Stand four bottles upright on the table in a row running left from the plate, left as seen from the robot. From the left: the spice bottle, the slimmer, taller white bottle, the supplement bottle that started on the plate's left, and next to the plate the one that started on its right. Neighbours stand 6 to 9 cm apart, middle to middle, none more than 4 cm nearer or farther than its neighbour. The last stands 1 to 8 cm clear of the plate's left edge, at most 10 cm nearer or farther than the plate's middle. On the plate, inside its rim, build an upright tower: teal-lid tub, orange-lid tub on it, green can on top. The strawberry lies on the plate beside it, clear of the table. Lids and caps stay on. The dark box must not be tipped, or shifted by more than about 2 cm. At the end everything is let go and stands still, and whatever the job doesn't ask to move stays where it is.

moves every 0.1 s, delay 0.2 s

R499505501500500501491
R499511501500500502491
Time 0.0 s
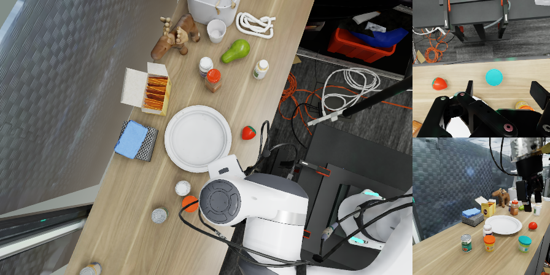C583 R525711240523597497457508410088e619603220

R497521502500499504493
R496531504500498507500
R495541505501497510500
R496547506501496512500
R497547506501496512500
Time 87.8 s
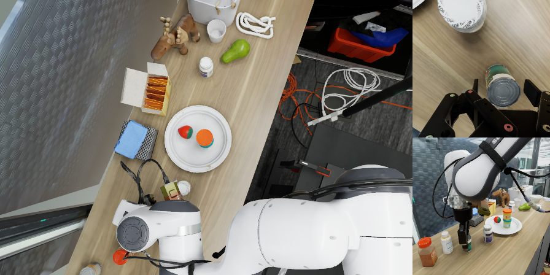C583 R462752223501600500539499408073e566628229

R500499500500500500460
R500499500500500500460
R500499500500500500460
R500499500500500500460
R500495500500500500460
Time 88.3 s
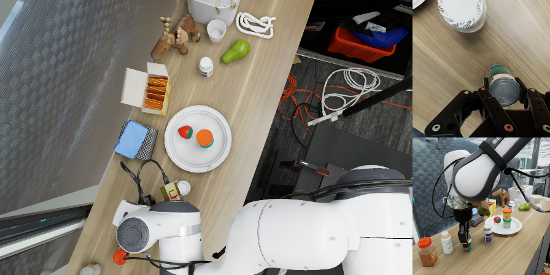C583 R462752223501600500539500408045e566628229

R500492501500500500460
R500483504
R501474506
R502464513
R505457519
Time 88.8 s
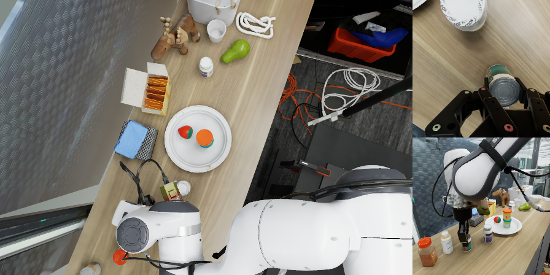C583 R461750224500600500539500408044e566627229

R508455526
R511455530499499497490
R513458531498498497490
R515461531497498497490
R519465531497498497490
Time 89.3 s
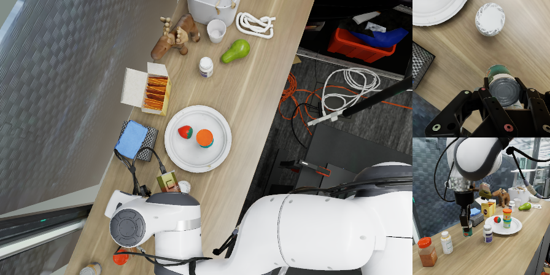C583 R460736233498600503537503407044e571623230

R522467531497498497490
R527471531496498497490
R532474530496498497490
R538478530496498497490
R541481529497498497490
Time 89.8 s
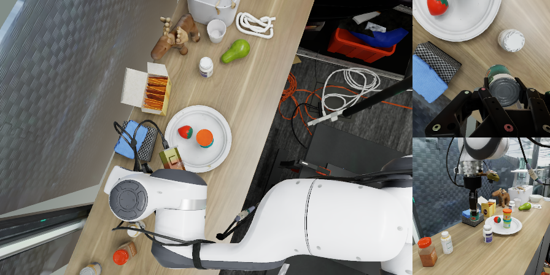C583 R464724247498600503537504407044e578618232

R543482528497498497490
R543482527496498498490
R543482527496498498490
R543483528496498498490
R543486528496497498490
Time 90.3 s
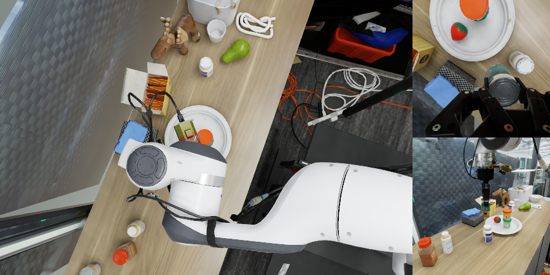C583 R474718261499600503537504407044e586613234

R543490528496497498490
R542495525496497498490
R539500521496498498490
R533502515496498499490
R527505509496498499490
